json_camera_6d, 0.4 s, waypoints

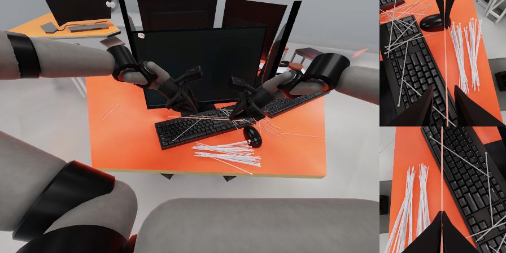R 148 -31 496, -61 51 60, 9 -71 70, 1. L 17 -59 491, 72 53 45, -10 71 -69, 26. Base. Camera 466, -1 -70 -72
{"right": {"position": [0.148, -0.031, 0.496], "rotation": [-0.784, -0.483, -0.390, 0.089, -0.709, 0.700], "gripper": 0.001}, "left": {"position": [0.017, -0.059, 0.491], "rotation": [0.691, -0.453, -0.563, -0.098, 0.713, -0.694], "gripper": 0.026}, "base": [0.000, 0.000, 0.000]}

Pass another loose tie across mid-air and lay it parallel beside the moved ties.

{"right": {"position": [0.151, -0.032, 0.499], "rotation": [-0.792, -0.480, -0.377, 0.096, -0.708, 0.700], "gripper": 0.000}, "left": {"position": [0.016, -0.059, 0.492], "rotation": [0.690, -0.455, -0.563, -0.096, 0.713, -0.694], "gripper": 0.027}, "base": [0.000, 0.000, 0.000]}
